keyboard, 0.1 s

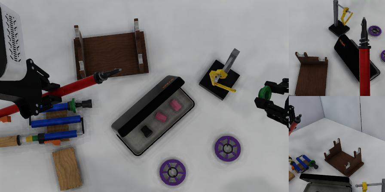R 208 743 198, -72 59 37, 55 17 82, 30. L -150 721 195, 49 87 9, 17 0 -99, 15. Camera 924, 0 97 26, 100 0 0

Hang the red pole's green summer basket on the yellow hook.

R> f10 w3 i2 l1 x10 L> x15
